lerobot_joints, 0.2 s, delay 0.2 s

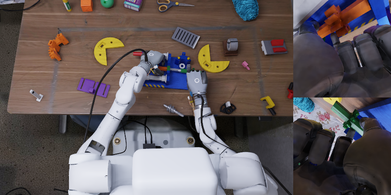R joints -74 -36 -33 -110 -79 -34 -13, 490 -167 46, 66 -10 -75, -74 14 -66, 16, tips -54 -156 227, -53 -180 227, -25 -142 130, -7 -150 124, 12 -154 121. L joints 51 14 30 -108 70 10 -39, 510 -36 50, -2 -22 -98, 100 -7 0, 31, tips -54 145 227, -54 184 227, -20 146 129, -1 148 123, 18 153 118. Camera -14 54 1279, 29 -1 -96, -2 -100 0
{"right_j1.pos": -73.9, "right_j2.pos": -35.6, "right_j3.pos": -32.9, "right_j4.pos": -110.1, "right_j5.pos": -79.4, "right_j6.pos": -33.8, "right_j7.pos": -13.3, "right_grip.pos": 17, "right_thumb_x.pos": -53.7, "right_thumb_y.pos": -155.9, "right_thumb_z.pos": 226.8, "right_index_x.pos": -53.2, "right_index_y.pos": -179.6, "right_index_z.pos": 227.4, "right_middle_x.pos": -25.3, "right_middle_y.pos": -141.9, "right_middle_z.pos": 130.5, "right_ring_x.pos": -7.0, "right_ring_y.pos": -150.5, "right_ring_z.pos": 123.6, "right_little_x.pos": 12.2, "right_little_y.pos": -154.5, "right_little_z.pos": 120.9, "left_j1.pos": 51.1, "left_j2.pos": 14.2, "left_j3.pos": 30.5, "left_j4.pos": -108.1, "left_j5.pos": 69.9, "left_j6.pos": 9.9, "left_j7.pos": -39.0, "left_grip.pos": 33, "left_thumb_x.pos": -54.0, "left_thumb_y.pos": 144.6, "left_thumb_z.pos": 226.9, "left_index_x.pos": -53.8, "left_index_y.pos": 183.8, "left_index_z.pos": 226.9, "left_middle_x.pos": -20.4, "left_middle_y.pos": 145.6, "left_middle_z.pos": 129.1, "left_ring_x.pos": -1.0, "left_ring_y.pos": 148.5, "left_ring_z.pos": 123.3, "left_little_x.pos": 18.1, "left_little_y.pos": 153.2, "left_little_z.pos": 118.4}

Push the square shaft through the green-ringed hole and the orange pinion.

{"right_j1.pos": -73.9, "right_j2.pos": -35.6, "right_j3.pos": -32.9, "right_j4.pos": -110.0, "right_j5.pos": -79.7, "right_j6.pos": -34.1, "right_j7.pos": -13.1, "right_grip.pos": 0, "right_thumb_x.pos": -54.1, "right_thumb_y.pos": -155.1, "right_thumb_z.pos": 227.2, "right_index_x.pos": -53.2, "right_index_y.pos": -179.4, "right_index_z.pos": 227.3, "right_middle_x.pos": -25.3, "right_middle_y.pos": -141.9, "right_middle_z.pos": 130.5, "right_ring_x.pos": -7.0, "right_ring_y.pos": -150.5, "right_ring_z.pos": 123.6, "right_little_x.pos": 12.2, "right_little_y.pos": -154.5, "right_little_z.pos": 120.9, "left_j1.pos": 51.1, "left_j2.pos": 14.2, "left_j3.pos": 30.5, "left_j4.pos": -108.2, "left_j5.pos": 69.9, "left_j6.pos": 9.9, "left_j7.pos": -39.0, "left_grip.pos": 39, "left_thumb_x.pos": -53.9, "left_thumb_y.pos": 145.0, "left_thumb_z.pos": 226.8, "left_index_x.pos": -53.8, "left_index_y.pos": 183.7, "left_index_z.pos": 226.9, "left_middle_x.pos": -20.4, "left_middle_y.pos": 145.6, "left_middle_z.pos": 129.1, "left_ring_x.pos": -1.0, "left_ring_y.pos": 148.5, "left_ring_z.pos": 123.3, "left_little_x.pos": 18.1, "left_little_y.pos": 153.2, "left_little_z.pos": 118.4}
